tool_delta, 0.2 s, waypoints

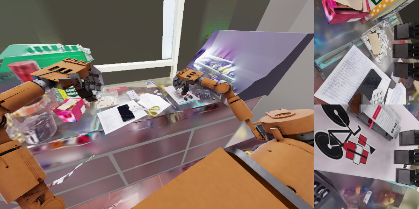R 204 423 732, 9 99 -5, -23 -3 -97, 71, tips -129 -43 140, -178 -129 128, -149 -154 130, -125 -180 117. L -319 271 430, 0 100 0, -54 0 84, 69, tips -133 53 134, -162 133 129, -138 161 128, -111 184 116. Base. Head -28 38. Camera 472, 0 61 79, 100 0 0

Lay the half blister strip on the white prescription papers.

R499500489501500501499t500500500i500500500r500500500 L500500500500500500499t500500500i501499500m500500500r500500500 B500500500 E500500
